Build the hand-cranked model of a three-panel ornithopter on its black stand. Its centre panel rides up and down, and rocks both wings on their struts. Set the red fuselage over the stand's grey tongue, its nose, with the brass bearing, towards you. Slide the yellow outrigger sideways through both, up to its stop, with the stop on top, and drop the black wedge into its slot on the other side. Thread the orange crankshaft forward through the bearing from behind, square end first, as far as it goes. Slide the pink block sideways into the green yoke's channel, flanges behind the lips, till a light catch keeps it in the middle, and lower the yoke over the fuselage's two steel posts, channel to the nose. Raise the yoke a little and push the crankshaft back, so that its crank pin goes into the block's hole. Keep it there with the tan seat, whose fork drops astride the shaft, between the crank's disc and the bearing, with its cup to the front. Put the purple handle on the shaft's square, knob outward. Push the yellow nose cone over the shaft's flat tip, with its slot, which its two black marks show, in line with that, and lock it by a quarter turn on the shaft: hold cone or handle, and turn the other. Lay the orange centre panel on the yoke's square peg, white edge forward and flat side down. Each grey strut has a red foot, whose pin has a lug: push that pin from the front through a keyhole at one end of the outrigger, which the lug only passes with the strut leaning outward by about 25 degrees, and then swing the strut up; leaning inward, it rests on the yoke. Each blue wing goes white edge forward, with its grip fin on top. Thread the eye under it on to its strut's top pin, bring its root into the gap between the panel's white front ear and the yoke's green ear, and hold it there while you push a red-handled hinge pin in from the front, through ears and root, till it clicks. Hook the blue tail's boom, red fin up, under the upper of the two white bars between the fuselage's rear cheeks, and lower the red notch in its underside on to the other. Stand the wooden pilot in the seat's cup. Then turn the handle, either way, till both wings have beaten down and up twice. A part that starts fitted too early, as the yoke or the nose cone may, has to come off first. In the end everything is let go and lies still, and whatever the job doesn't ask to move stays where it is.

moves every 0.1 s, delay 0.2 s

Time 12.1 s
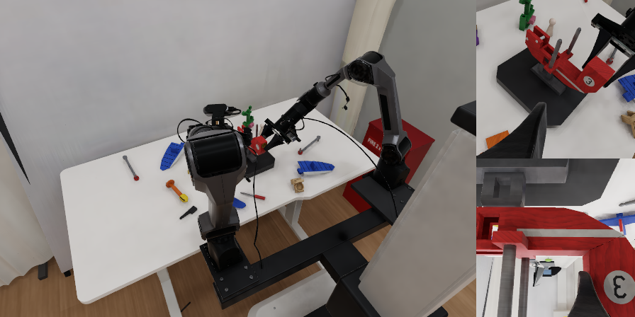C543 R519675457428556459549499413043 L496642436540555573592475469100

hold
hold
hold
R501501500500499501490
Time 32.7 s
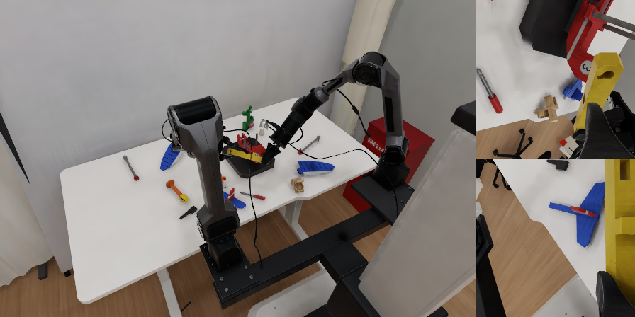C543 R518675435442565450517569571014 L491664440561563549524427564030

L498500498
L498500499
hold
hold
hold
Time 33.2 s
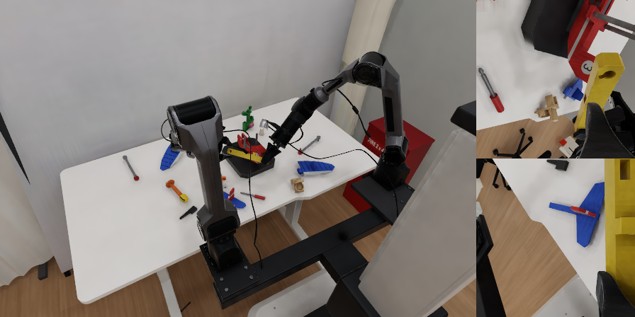C543 R518675435442565450517569571014 L490664440560563548524428565030

hold
R502496508502502501490 L497498496501501502500
R503492516504503503490 L493497492503503503500
R507484533510505505490 L488494479509507507500
R510479548515506507490 L484493468514512511500
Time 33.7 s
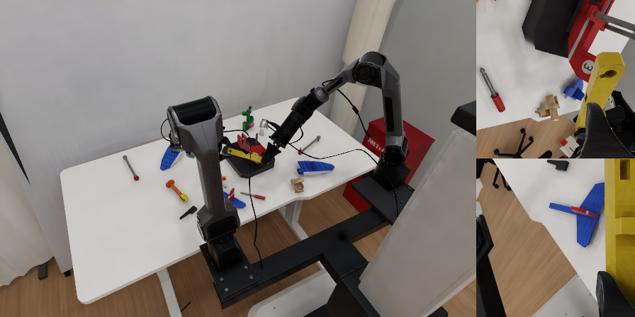C543 R518674435441565451517568571014 L489663439560564549525427564030

R513486559521501506490 L487493469518515515500
R515495563525495505490 L491493475520517516500
R517503567528489502490 L499493490521518517500
R518507569529486501490 L503493502521518518500
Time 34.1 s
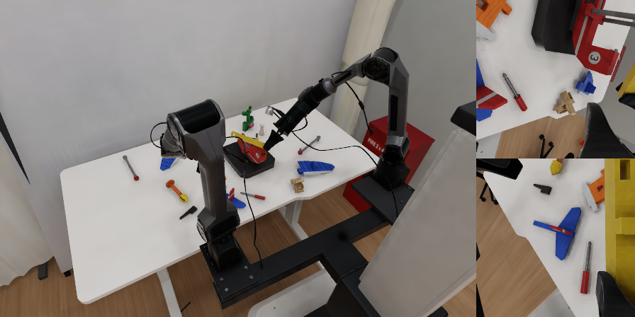C543 R522669452436568464514556582014 L484660430558563552542422546030

R522512569528484498490 L506493510521517518500
R527515567526483496490 L508492513522516518500
R532515565524483494490 L507492515522515519500
R535514564523484493490 L507492516521514520500
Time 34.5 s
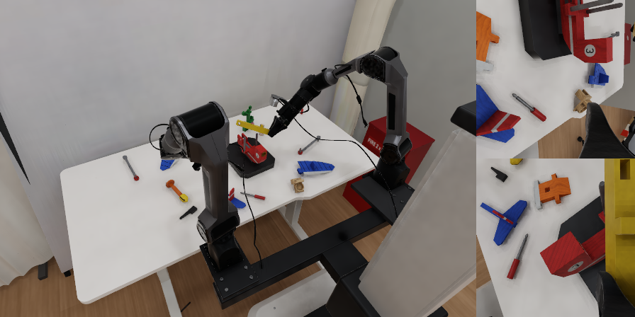C543 R529671475441577476499528596014 L486657431558561555563424517030

R536515560521484491490 L507493516521514520500
R536517556520485490490 L507492515521514520500
R524530538516482489490 L507491515521514520500
R512543523512480488490 L507490515521514520500
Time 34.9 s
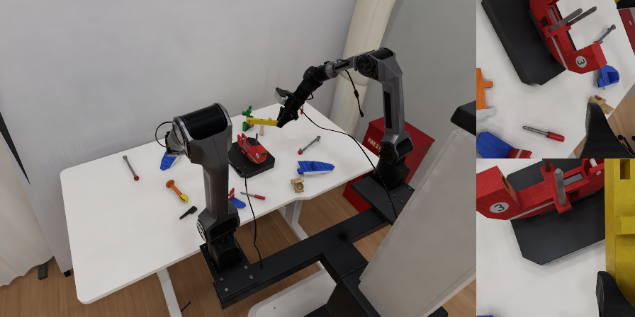C543 R540676494452586486482506598014 L489654435556559559578438488030

R499552505508478489490 L507490515520514520500
R490555494506478489490 L507490515520513520500
R487539492505484493490 L505491513516510516500
R488524496504490496490 L503492511513507512500
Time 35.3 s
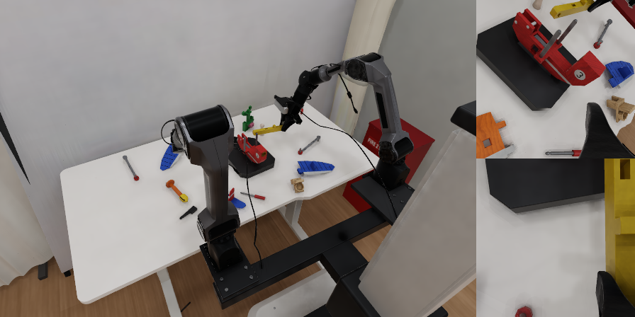C543 R543691497467593483460502592014 L492651438554557562584460463030

R492510502504496499490 L500494508508503507500
R495503505503498501490 L499496507505501504500
R497502505 L499497506502500503500
R498502506 L499498505
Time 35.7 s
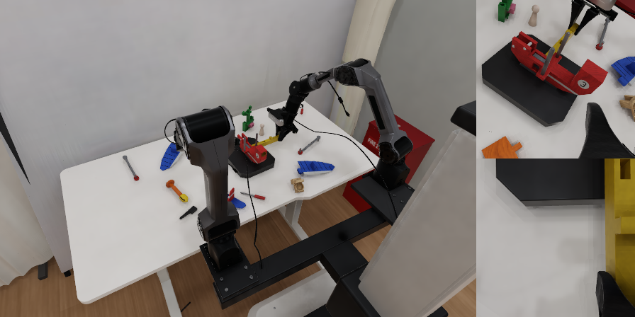C543 R540697495472594482452502588014 L494650440554555564584472454030

R498502505 L498498505
R498502505 L498499504
R498501504 L499499503
R498500503 L500499502
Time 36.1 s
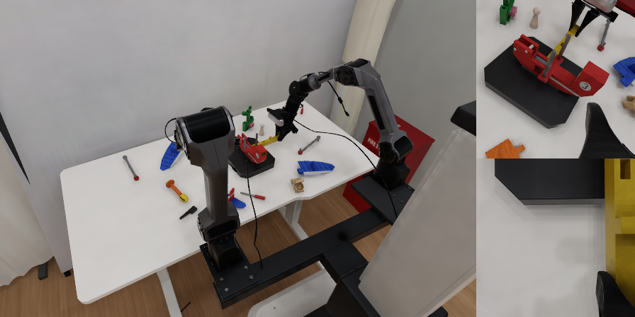C543 R540697495472594483451501587014 L493650440553556564584473454030

R499500502
hold
hold
hold
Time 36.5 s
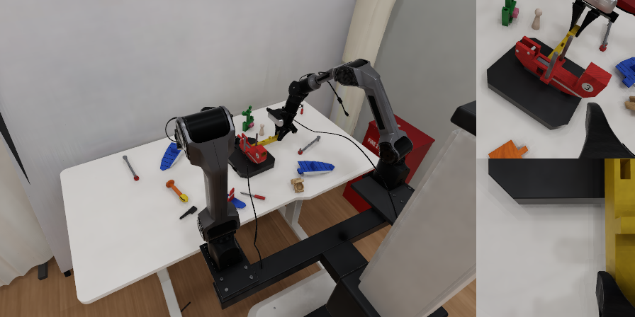C543 R540697496471594484451500587014 L493649441552556564585474453030

R500499501
R500499501501501501490
R500499499
R499499496
R499499494
R499498493
R498497495
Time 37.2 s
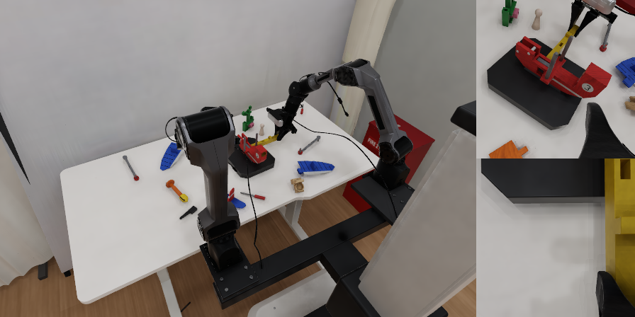C543 R539698497470594485452499588014 L493649441552556564585474453030

R497497496
R498497496
R498497497
R498497498
